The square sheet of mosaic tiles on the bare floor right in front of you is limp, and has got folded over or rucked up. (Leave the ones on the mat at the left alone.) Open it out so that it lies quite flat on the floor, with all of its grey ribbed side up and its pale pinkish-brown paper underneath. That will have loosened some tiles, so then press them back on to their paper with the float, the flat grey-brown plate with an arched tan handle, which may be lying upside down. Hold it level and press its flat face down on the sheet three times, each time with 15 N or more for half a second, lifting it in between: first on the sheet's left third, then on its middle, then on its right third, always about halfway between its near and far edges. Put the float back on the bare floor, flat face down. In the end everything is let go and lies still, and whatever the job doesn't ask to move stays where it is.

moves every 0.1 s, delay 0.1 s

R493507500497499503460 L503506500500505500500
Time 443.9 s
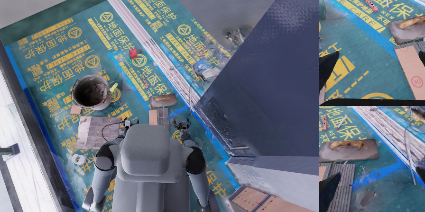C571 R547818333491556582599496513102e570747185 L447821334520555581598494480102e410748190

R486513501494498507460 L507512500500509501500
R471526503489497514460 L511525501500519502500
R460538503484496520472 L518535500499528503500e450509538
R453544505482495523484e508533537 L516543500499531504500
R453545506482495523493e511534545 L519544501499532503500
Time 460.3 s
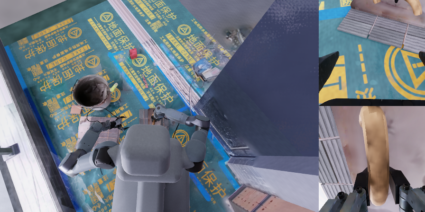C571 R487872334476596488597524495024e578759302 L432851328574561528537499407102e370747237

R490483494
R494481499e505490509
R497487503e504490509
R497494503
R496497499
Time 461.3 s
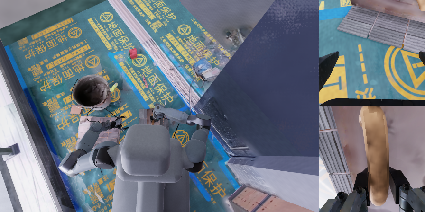C571 R485866332475596487597525496024e579756303 L432851328574561528537499407102e370747237

R500506501
R499512500
R500515498
R501514496
R503511497e497497506
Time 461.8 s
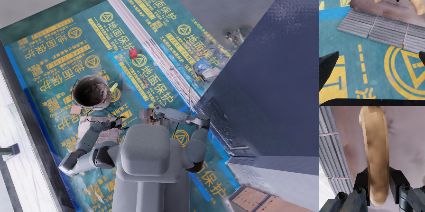C571 R485870333475596487597525496024e578757304 L432851328574561528537499407102e370747237

R504510497e499495507
R508509498
R510509498
R510508498
R510508498
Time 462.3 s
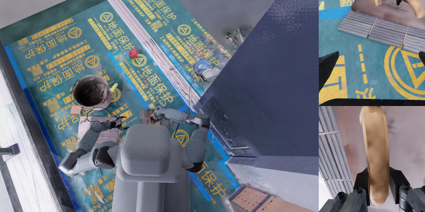C571 R485872332473595487596527496024e578756305 L432851328574561528537499407102e370747237

R510507498
R510507498
R510508498
R510508498
R510507498
R510507498
R510508498
R510508498
R510507498
R510507498
R510508498
R507494498
R505481498
R517475501
R528474505
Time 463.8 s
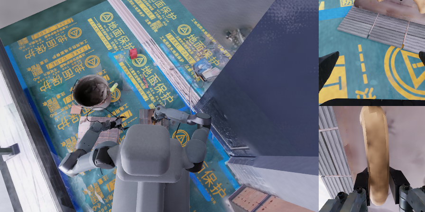C571 R487868331475596486597525496024e581754304 L432851328574561528537499407102e370747237

R549491505
R553502504
R540513502
R527519501
R510518498e498496506
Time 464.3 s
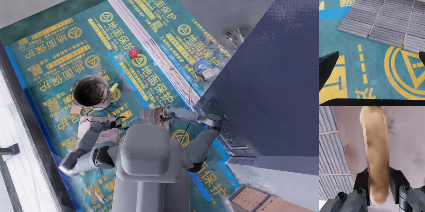C571 R507867334474596487597526496024e594747301 L432851328574561528537499407102e370747237

R508516496e496495509
R505511499
R504508500
R508509498
R510509495e501495504
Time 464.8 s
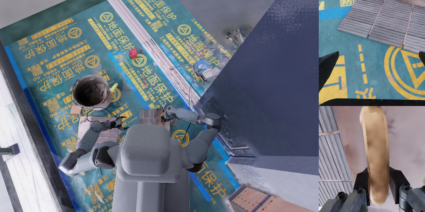C571 R510872334474596487597525496024e593746302 L432851328574561528537499407102e370747237

R510508494e501495504
R509507495
R509507494
R509507494
R509507494
R509507494
R509507494
R509507494
R509507494
R509507494
R509507494
R509507494
R509507494
R505494499499501498490
R501480503499503498490
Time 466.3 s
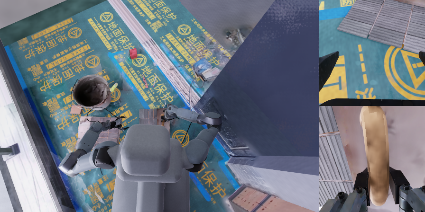C571 R510872333473595487596526495024e594745304 L432851328574561528537499407102e370747237

R495470521500512499490
R489467537501521500490
R493475544501527500490
R496483545500529500490
R498491545500530500490
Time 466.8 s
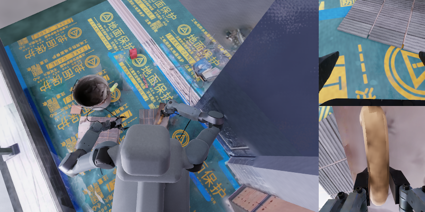C571 R508859348472596495590525464024e595743304 L432851328574561528537499407102e370747237

R497495544500530500490e489521491
R497499542500530500490e484527489
R496501541499532501490
R496503540499531500490
R498505542500531500490e469526495
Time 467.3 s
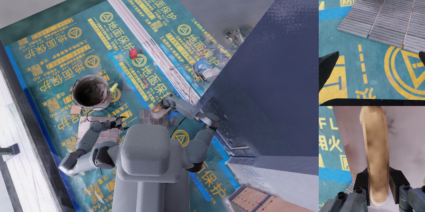C571 R508857373474596512552524418024e585752303 L432851328574561528537499407102e370747237

R498510542500530500490e462530493
R497515540498531501490
R498526542498528500490
R499534545499526500490
R503532528499516499490e452509507
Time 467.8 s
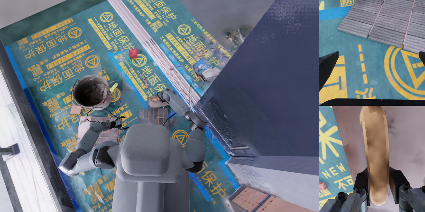C571 R507864394482596523510525404024e568760304 L432851328574561528537499407102e370747237

R507527510499507499490e469507500
R504520499498503500490
R503514496
R500505499
hold
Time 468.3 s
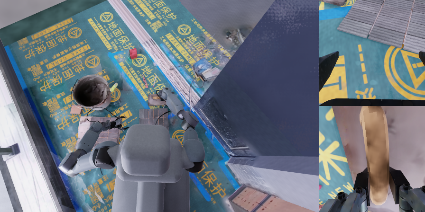C571 R508873398485596523500524403024e555762307 L432851328574561528537499407102e370747237

hold
hold
R501500500500500500540
R501500500500500500540
R502491498500500500536
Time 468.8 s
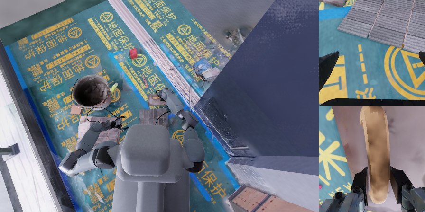C571 R508873399485596523500524403048e557762306 L432851328574561528537499407102e370747237

R503483495500500500516
R506469491
R506458487
R505453489
R502454489e524500489
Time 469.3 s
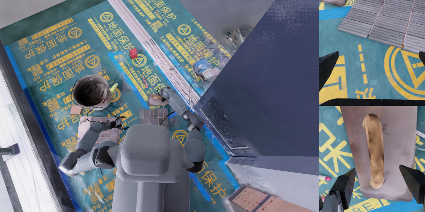C571 R511859396486596523499523403063e566762304 L432851328574561528537499407102e370747237

R501468491e514502490
R499480494
R501492495
R502499497
R502502497
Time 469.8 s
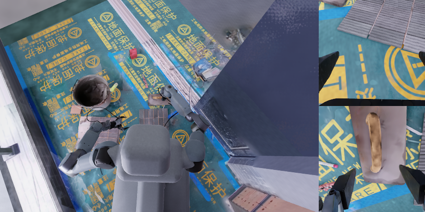C571 R512847393485596524500524403063e572762301 L432851328574561528537499407102e370747237

R502502497
R502502497
R502502498
R502502498
R501501499
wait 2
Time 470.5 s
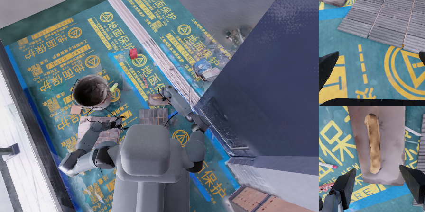C571 R512847393485596524500524403063e573762301 L432851328574561528537499407102e370747237

hold
hold
hold
hold
hold
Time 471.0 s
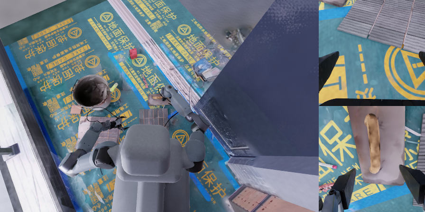C571 R512847393485596524500524403063e573762301 L432851328574561528537499407102e370747237

hold
hold
hold
hold
hold
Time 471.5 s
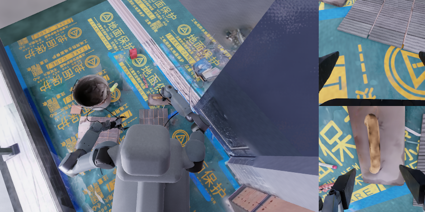C571 R512847393485596524500524403063e573762301 L432851328574561528537499407102e370747237

done
